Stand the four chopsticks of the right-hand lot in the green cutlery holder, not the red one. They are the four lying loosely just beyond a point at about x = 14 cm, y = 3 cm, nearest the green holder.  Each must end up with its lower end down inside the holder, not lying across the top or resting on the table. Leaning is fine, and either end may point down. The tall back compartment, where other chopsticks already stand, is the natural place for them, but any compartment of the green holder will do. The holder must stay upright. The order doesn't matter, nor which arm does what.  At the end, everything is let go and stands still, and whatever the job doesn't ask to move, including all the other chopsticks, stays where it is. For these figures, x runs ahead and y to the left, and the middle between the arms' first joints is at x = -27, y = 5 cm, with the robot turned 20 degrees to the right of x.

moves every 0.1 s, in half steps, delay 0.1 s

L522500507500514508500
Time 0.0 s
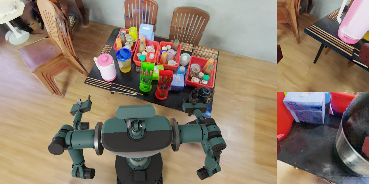C562 R601801388497559580600501503086e615787263 L390803395496538593594469516086e404793258

L543500516497528514500
L569500525497546522500
L587500532497560530500
L591500533496564532500
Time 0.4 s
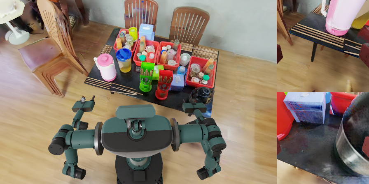C562 R601801388497559580600501503086e615787263 L399803398511539591598479497086e391794260

L589500532496562532500
L589500532496562532500
L588502534496562532500
L586506534498562532500
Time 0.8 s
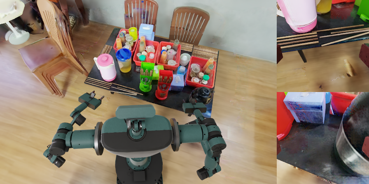C562 R601801388497559580600501503086e615787263 L419804404541549577588500452086e357788284

L586506536498562532500
L584508538498560532500
L584508538498560532500
L586514538497560530500
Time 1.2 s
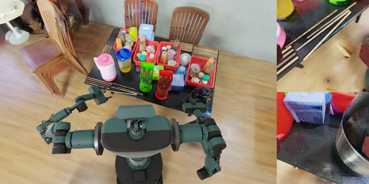C562 R601801388497559580600501503086e615787263 L440809410559565547549518415086e345770324

L590516540497560530500
L592518539497560530500e618482624
L594518535497562530500e647496605
L583516522495550522500
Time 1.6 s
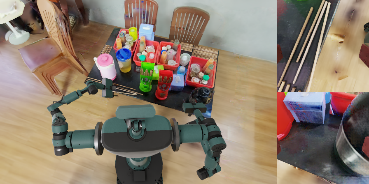C562 R601801388497559580600501503086e615787263 L455815417558579522506522403086e358761351

L565506519497536516500
L533502512500518510500e565498525
L516494505e528510503
L504500500
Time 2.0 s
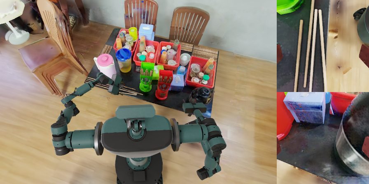C562 R601801388497559580600501503086e615787263 L467818420551586505477519405086e380759364

hold
hold
L502496502
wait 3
L488516491498500510500
L477532483497502520500
L461548474495504530500e526522493
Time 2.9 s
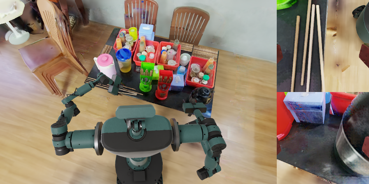C562 R601801388497559580600501503086e615787263 L466819420548588504477517404086e381759363

L451560470494502538500e539532490
L452566464492502542500
L450566465492504542500
L467548478495502528500e537528488
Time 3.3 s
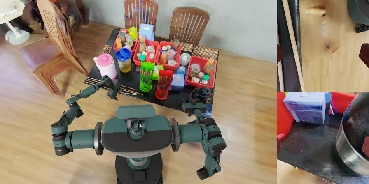C562 R601801388497559580600501503086e615787263 L455833412520598498471504404086e387763363

L485530489497502514500e533538480
L498524494
L500518498
L504510508e523520487
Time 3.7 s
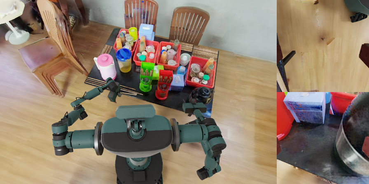C562 R601801388497559580600501503086e615787263 L452840410509599496469499405086e394767361

L505504518e533518490
L511502519
L511500523
L509498524
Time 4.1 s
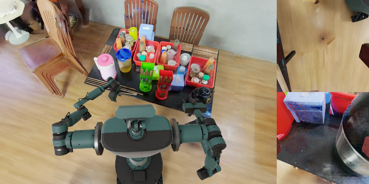C562 R601801388497559580600501503086e615787263 L453841413509599495470498405086e399769360

L509498524e528494503
L507490518e520502497
L505482514
L521484517
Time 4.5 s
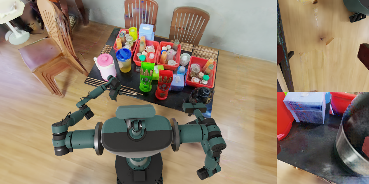C562 R601801388497559580600501503086e615787263 L453841415508599493470496405083e403768361

L539486520
L561492513502502498500
L575492516502504498500
L563496513
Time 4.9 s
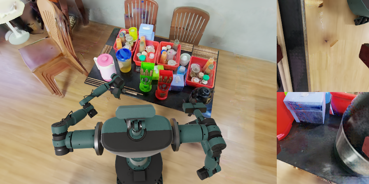C562 R601801388497559580600501503086e615787263 L463838419510599496469499405086e410764363

L544500510
L522506505
L506510502e516502495
L502510502e510506493
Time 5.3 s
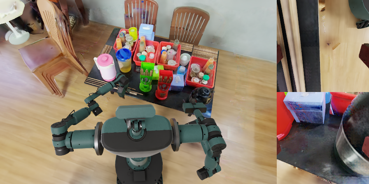C562 R601801388497559580600501503086e615787263 L471839421510599497468500405086e419759364

L502510500
L490506504
L476502509
L471500511
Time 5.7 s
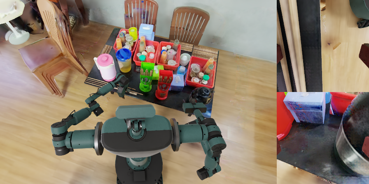C562 R601801388497559580600501503086e615787263 L469840422510599497468500405086e420760364

L472500509
L472500509
L471500511
L471500511
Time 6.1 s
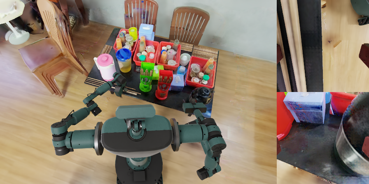C562 R601801388497559580600501503086e615787263 L464840424510599497468500405086e416760364

L472500509
L484492505
L494484502
L516486509502500500500
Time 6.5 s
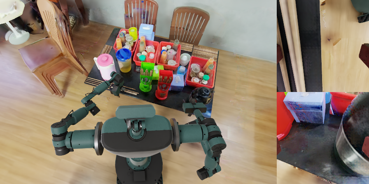C562 R601801388497559580600501503086e615787263 L459840425510599497468500405086e413761365

L531492518504498500500
L539496522506498498500
L537502522506498498500
L521508511
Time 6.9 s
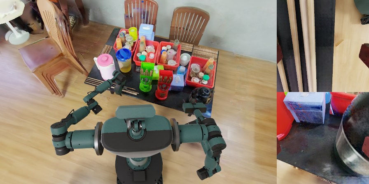C562 R601801388497559580600501503086e615787263 L464839428510599499469503405086e418757366

L508508504
L500510500
L502508500
L512504497
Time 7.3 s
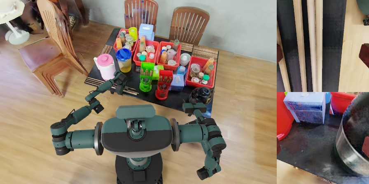C562 R601801388497559580600501503086e615787263 L466840429510599500470504405086e422754366

L522500493
L528498491
L528500491
L526500491
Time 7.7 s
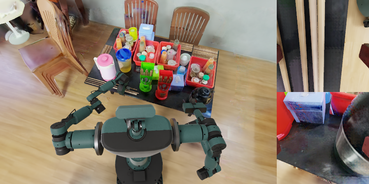C562 R601801388497559580600501503086e615787263 L470840428511599501470504405086e425753366

L526498491
L516492495
L506484500
L516480503502502498500
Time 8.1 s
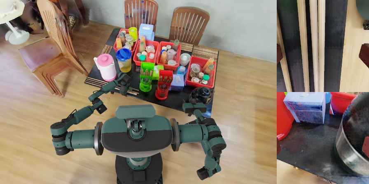C562 R601801388497559580600501503086e615787263 L475839427511599501469504405086e428752365

L532476504506504498500
L536476504508502498500
L538476504508502496500
L520486501
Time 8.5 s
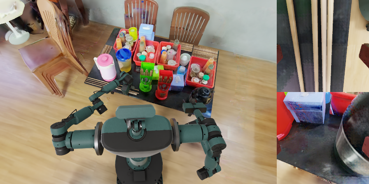C562 R601801388497559580600501503086e615787263 L481835428512599505468509406086e428753365

L506496500
hold
hold
hold
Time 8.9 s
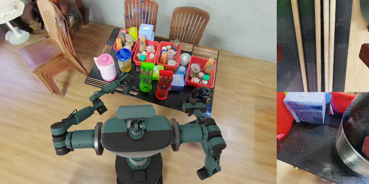C562 R601801388497559580600501503086e615787263 L483834427513599506468510406086e429753365

hold
L504516498
L508532496502502500500
L506532498
L502528500
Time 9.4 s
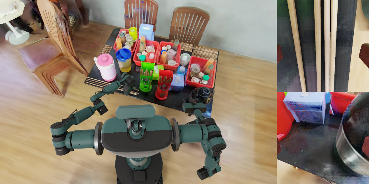C562 R601801388497559580600501503086e615787263 L483837427513599506468510406086e430753364

L502520502
L504516504
L500506492496500500500
L497496482494500502500
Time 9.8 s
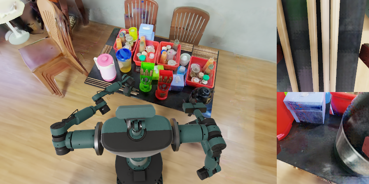C562 R601801388497559580600501503086e615787263 L484842427513599506466510406086e434750364

L491498478492500504482
L491500478492500504482
L495498480492500504475
L493498478492498504480
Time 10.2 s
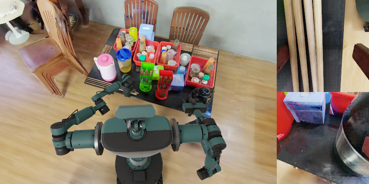C562 R601801388497559580600501503086e615787263 L482841423511599501467504406065e433751364

L497498488494500502475
L498502496498500500481
L500500500500500500491
L500500500
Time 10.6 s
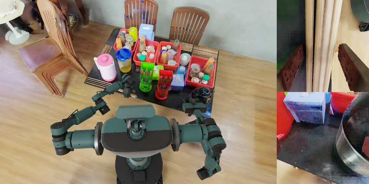C562 R601801388497559580600501503086e615787263 L482842421510600497466501406037e434751364

hold
hold
hold
hold
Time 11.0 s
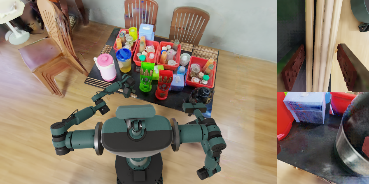C562 R601801388497559580600501503086e615787263 L482842420510599497466501406035e433751364

L500500500500502500492
L502500502500502500492
L502500502500500500487
L502498500500500500490
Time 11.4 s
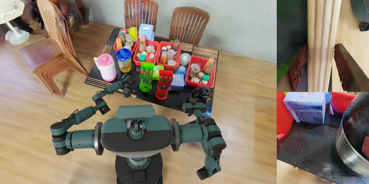C562 R601801388497559580600501503086e615787263 L482842421509600497466501406028e434750364

L500500500500500500492
L500500500500500500492
L500500500500500500493
hold
L502480494500500500505
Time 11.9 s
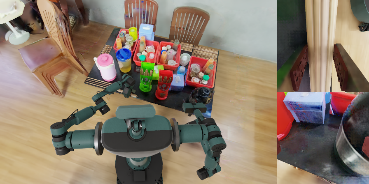C562 R601801388497559580600501503086e615787263 L482841421510600497466501406026e433751364

L505458488
L507438480502498496500
L511422477502496490500
L519408475507484470500
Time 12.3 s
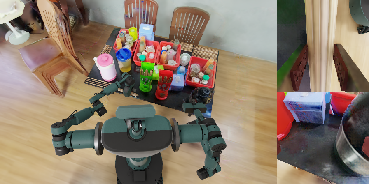C562 R601801388497559580600501503086e615787263 L484830418513599498467502405026e426759362

L531394476512474451500
L529390471515470443500
L533386474515468441500
L535384478515466439500e492578418
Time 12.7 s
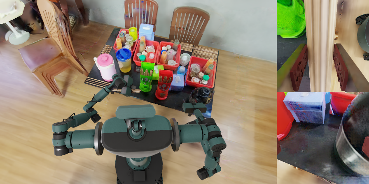C562 R601801388497559580600501503086e615787263 L491806413546588513490520403026e414774354

L535384482517466439500e512572411
L535384488517468439500
L532382496515468439500
L530380507515466439500
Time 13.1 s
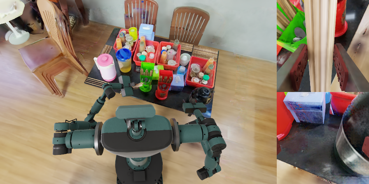C562 R601801388497559580600501503086e615787263 L498784411571561535522529407026e415787338

L527378515517466439500
L525378525517466439500
L522378533515466437500
L522390539513470443500
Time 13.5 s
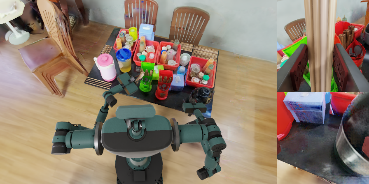C562 R601801388497559580600501503086e615787263 L505754416577514563560520422026e430792319

L524400541513472449500
L534436546510482466500
L540472550505492482500
L532492544500498494500
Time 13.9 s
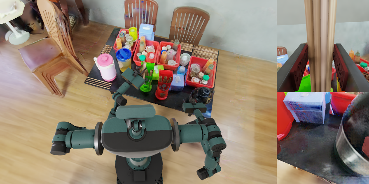C562 R601801388497559580600501503086e615787263 L512737425566487574575504434026e447787311

L526496533
L513498519
L502498504
hold
